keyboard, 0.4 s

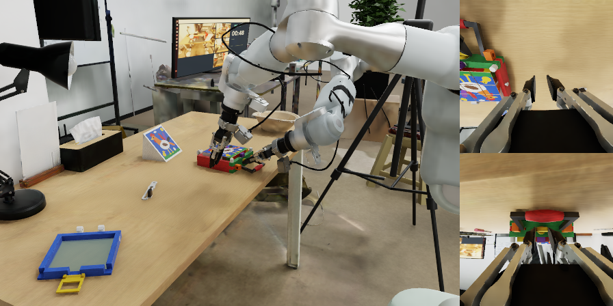R 58 458 1213, -73 51 46, -53 0 -85, 27. L -49 420 1095, -31 95 9, -36 -3 -93, 22. Camera 484, 0 33 94, 100 0 0

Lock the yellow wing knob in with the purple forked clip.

R> d11 w5 q2 x11 L> a28 f1 s36 q3 j1 x1
